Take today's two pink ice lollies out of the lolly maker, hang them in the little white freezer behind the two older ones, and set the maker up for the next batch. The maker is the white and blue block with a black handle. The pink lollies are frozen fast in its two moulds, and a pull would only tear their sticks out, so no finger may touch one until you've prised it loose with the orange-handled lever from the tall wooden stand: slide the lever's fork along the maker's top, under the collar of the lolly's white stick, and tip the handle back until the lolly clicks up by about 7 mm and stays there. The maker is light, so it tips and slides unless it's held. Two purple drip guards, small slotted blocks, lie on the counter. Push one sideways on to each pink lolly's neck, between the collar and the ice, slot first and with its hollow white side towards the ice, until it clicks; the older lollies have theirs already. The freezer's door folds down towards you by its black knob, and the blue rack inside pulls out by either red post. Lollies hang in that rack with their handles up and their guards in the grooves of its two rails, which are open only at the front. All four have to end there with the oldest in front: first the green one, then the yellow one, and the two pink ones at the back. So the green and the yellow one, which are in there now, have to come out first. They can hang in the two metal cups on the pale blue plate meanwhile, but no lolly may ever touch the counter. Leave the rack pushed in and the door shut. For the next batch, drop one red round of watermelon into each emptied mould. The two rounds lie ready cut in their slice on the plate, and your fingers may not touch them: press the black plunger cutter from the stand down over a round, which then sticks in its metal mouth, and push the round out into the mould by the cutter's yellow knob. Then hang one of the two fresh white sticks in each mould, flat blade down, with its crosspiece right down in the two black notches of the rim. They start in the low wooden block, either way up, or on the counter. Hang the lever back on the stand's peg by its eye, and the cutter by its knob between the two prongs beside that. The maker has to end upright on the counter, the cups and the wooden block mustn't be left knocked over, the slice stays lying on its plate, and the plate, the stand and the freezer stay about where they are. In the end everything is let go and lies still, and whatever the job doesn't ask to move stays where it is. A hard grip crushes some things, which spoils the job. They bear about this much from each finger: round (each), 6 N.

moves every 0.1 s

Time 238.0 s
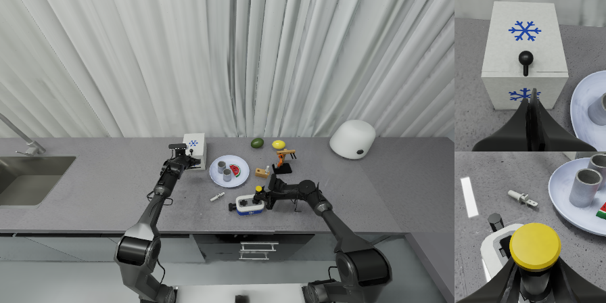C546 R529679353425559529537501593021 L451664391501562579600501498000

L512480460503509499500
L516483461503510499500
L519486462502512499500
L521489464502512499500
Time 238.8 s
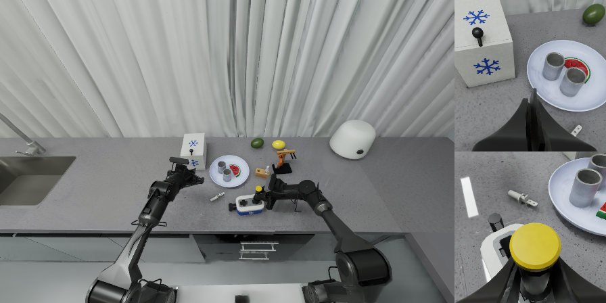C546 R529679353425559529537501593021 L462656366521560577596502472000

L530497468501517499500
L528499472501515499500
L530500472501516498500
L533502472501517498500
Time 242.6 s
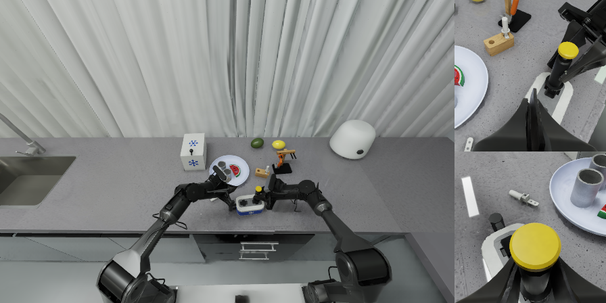C546 R529679352424559529536501593021 L506662350567561543555499416000

L533492497502513499500
L536490497502515499500
L537489497502515499500
L539488496501516499500
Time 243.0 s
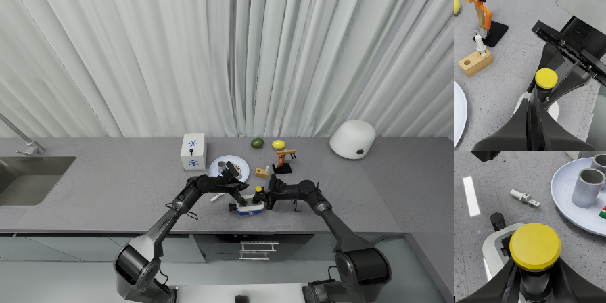C546 R528680352424559528536501593021 L518661351573560533542500409000

L539487495501516498500
L530488494501513498500
L523492493501511498500
L519496493501509498500
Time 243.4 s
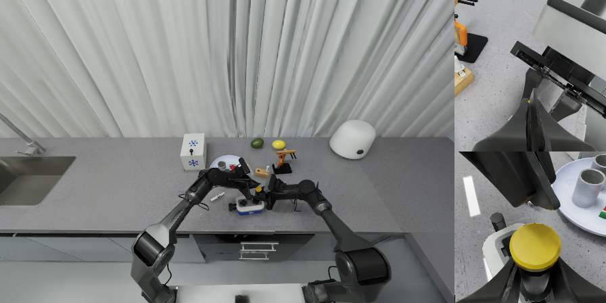C546 R528680352424559528535501594021 L528661352577560524530499405000

L513502494502507498500
L507505494501505499500
L502505495501503499500
L500501495
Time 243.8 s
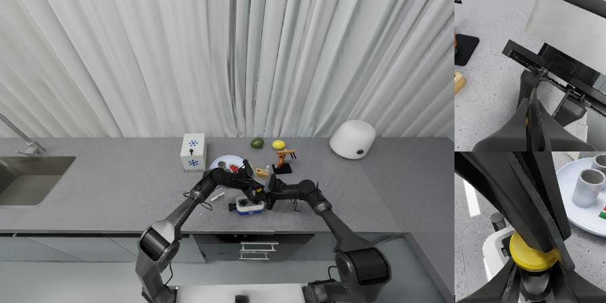C546 R528680352424559528535501594021 L531665353577560520526500403000

L499501495
L499500495
L499501495
L499502495
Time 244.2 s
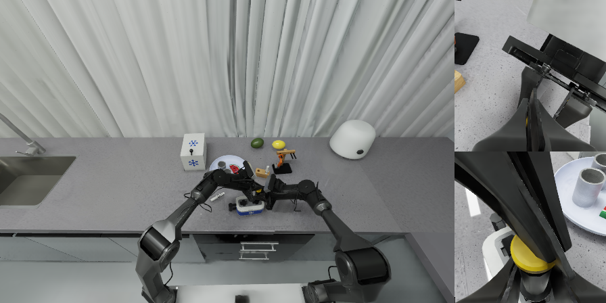C546 R528680352424559528535501594021 L531667353578560521526500403000

L499503496
L498504495
L498502495
L498500495
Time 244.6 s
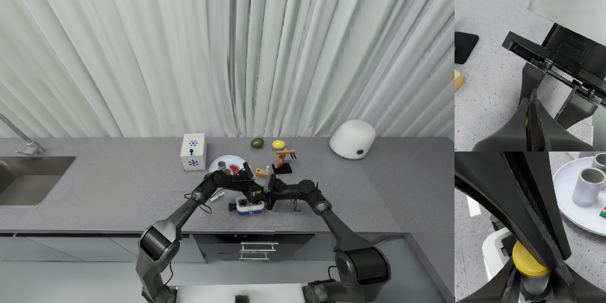C546 R528680352424559528535501594021 L532668353578559521526500403000

L497498494
L497497494
L497497494
L497497494
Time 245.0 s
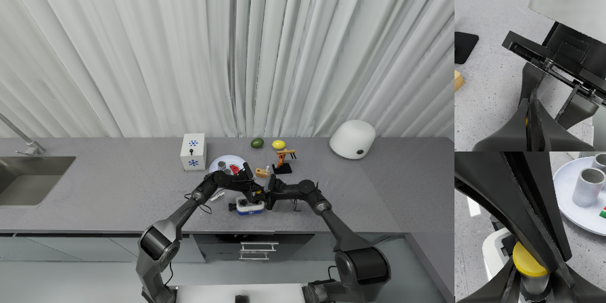C546 R528680352424559528535501594021 L532669353578559521526500403000

L497496494
L497497495
L498497496
L499497497
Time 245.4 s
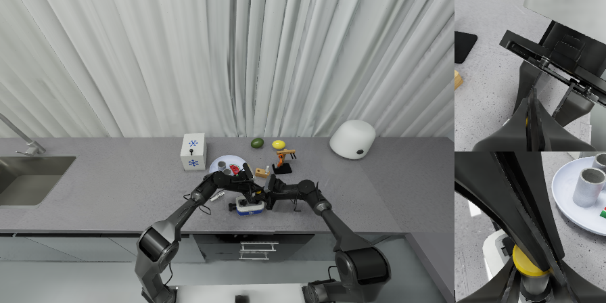C546 R528680352424559528535501594021 L531669352578559520525500403000

L500498497
L500499498
hold
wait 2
L500491500
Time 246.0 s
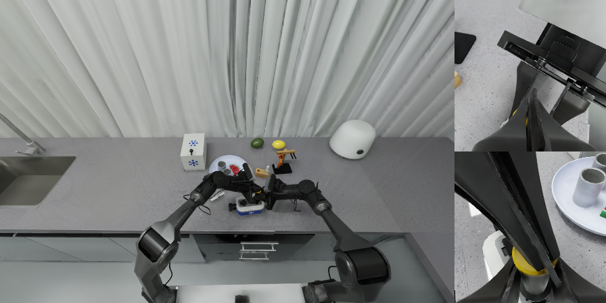C546 R528680352424559528535501594021 L531668352578559520525500403000

L499482500
L495471500501498499500
L490465501501496500500
L476477501501491501500
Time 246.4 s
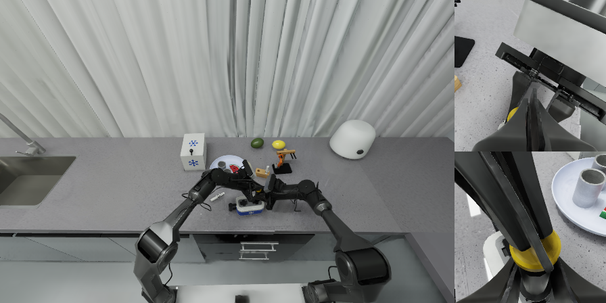C546 R528680352424559528535501594021 L530661350578559519525499403000

L464487502501486501500
L469495503502487500500
L467502506502485500500
L464505507502483500500
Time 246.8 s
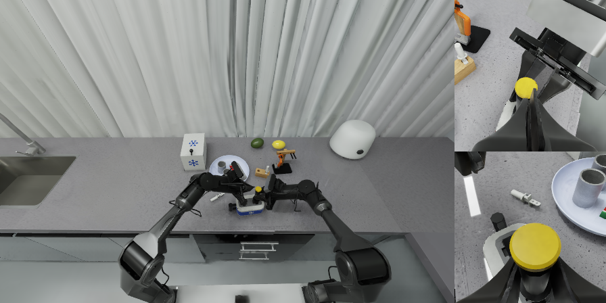C546 R528680352424559528535501594021 L519660348575560528536498407000

L464505508501483500500
R500493502 L462505509502483500500
R499486504499501500490 L459507509502482501500
R499485503 L463507510502483501500
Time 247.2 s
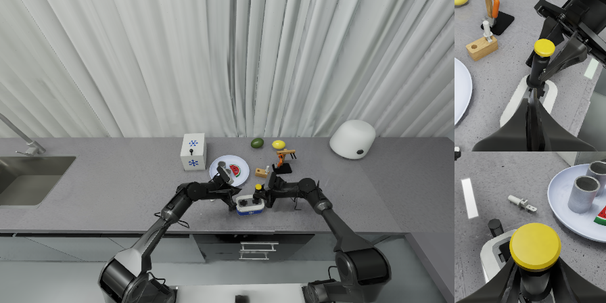C546 R528677354424558529536500593021 L508661346570561538549498413000

R495492514496504496490 L468506510501485501500
R491498526494507492490 L472506511502487501500
R490502532493508491490 L476506511502488501500
R489507538494511491490 L484505512502491501500
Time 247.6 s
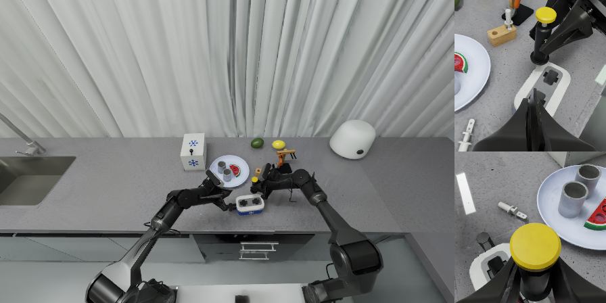C546 R525673361429564530541503591021 L498662345564561546560498420000

R489508541496514492490 L491503513502494501500
R489506545498516492490 L496503514502496502500
R489504547500517494490 L497503514502496502500
R489501548501518495490 L497503514502496501500
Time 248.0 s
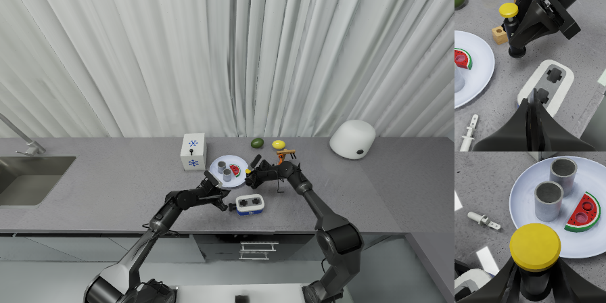C546 R520676374438571535554505584021 L497663345563562547561498421000

R490498547503518496490 L498502513502497501500
R490495547505519497490 L499502512502498501500
R490491548508519498490 L499503509
R490488547510518499490 L500502506
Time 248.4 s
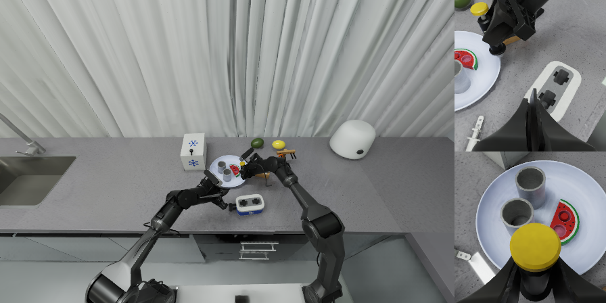C546 R515680387448574543568505573021 L497664347562562549563499422000

R490485548512519501490 L500499503
R489481549513519503490 L500498501
R490478546514517503490
R491475543516515504490
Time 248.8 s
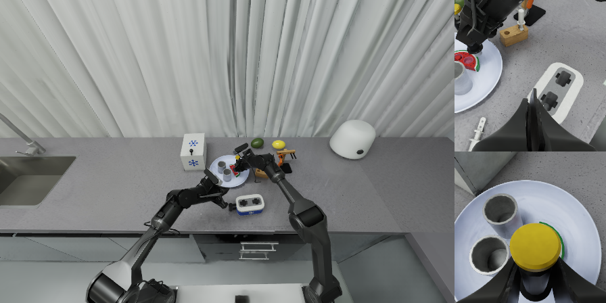C546 R510683399456572553580505560021 L497663348561561550563500422000

R492472539517514504490
R493468536518512505490
R494466531518510504490
R497463525517507503490
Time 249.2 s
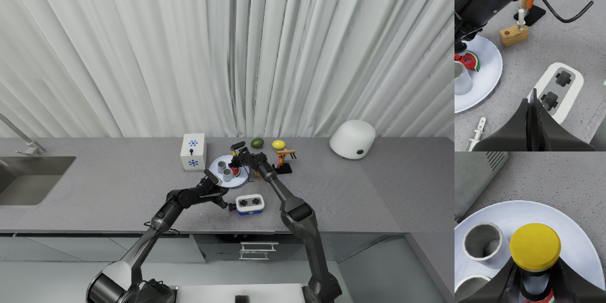C546 R507686407460569560586506550021 L497663348561561550563500422000

R499465519516505502490
R500467515516503502490
R500469513516503501490
R500469513516502501490
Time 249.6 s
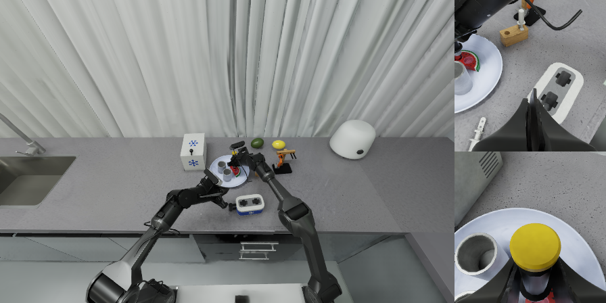C546 R506687410461567563588507547021 L497663348561561550563500422000

R500472512515502501490
R500473511515502500490
R501471511515502500490
R501468510515501500490
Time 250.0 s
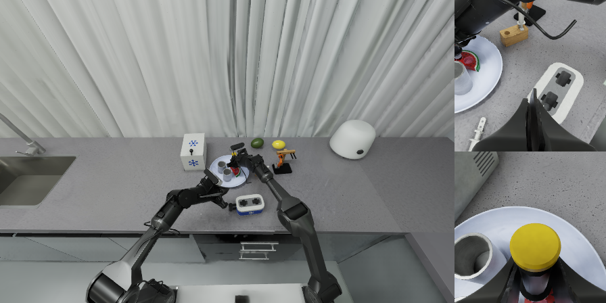C546 R505690411462567563588507546021 L497663348561561550563500422000

R501464509515500500490
R501463508515500500490
R501462508515500500490
R501462508515500500490
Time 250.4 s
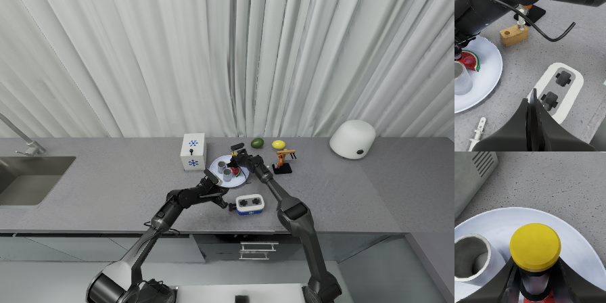C546 R505689411462566565589506546021 L497663348561561550563500422000

R501464507513500500490
R501470505511500500490
R501481504507500500490
R500491502504500501490
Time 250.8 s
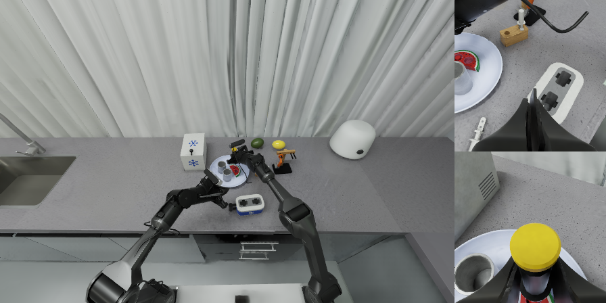C546 R506681413461559571588502547021 L497663348561561550563500422000

hold
hold
hold
hold
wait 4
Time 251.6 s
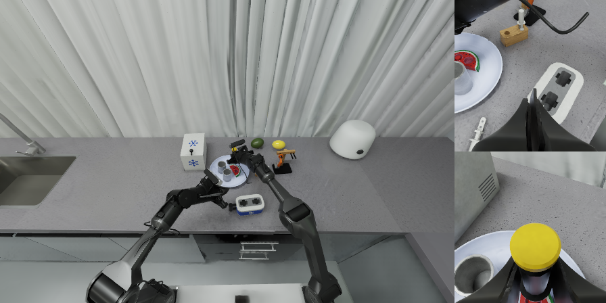C546 R506681413461558572588501547021 L497663348561561550563500422000

hold
R500504500
R500508499
R500512498
R500514498500499500490
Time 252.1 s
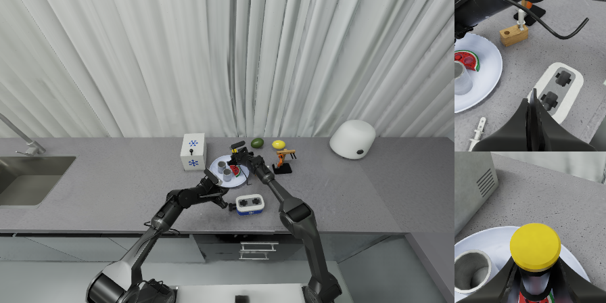C546 R506684413461558571588501547021 L497663348561561550563500422000

R499514498
R499514497
R499513497
R499512498500499500490
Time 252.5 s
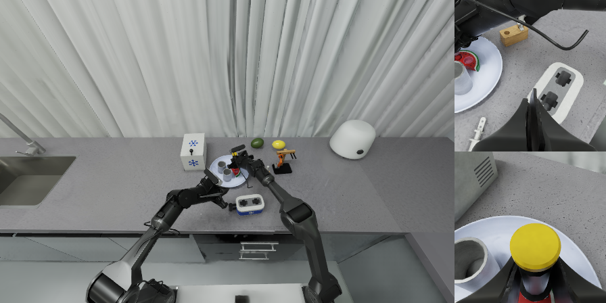C546 R506689412461559571588501547021 L497663348561561550563500422000

R499507499
R499503499
hold
hold
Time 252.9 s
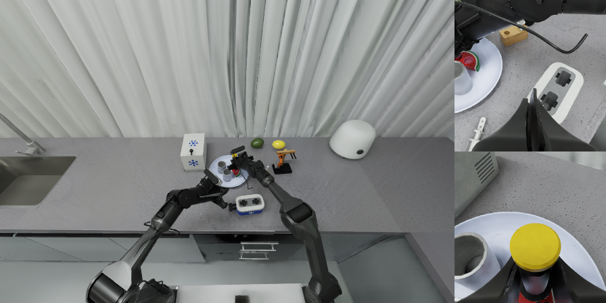C546 R506691411461558571588501548021 L497663348561561550563500422000

hold
hold
hold
R500503500
R500506500
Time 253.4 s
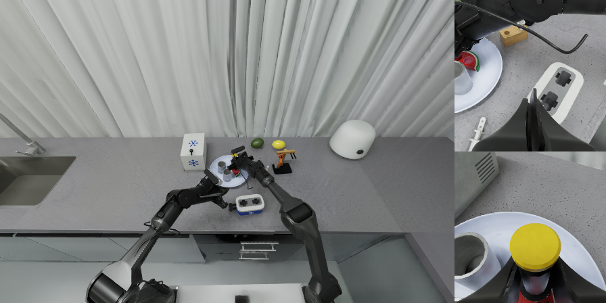C546 R506691411460558571588501548021 L497663348561561550563500422000

R500508500
R499509500
R499509501
R499510501
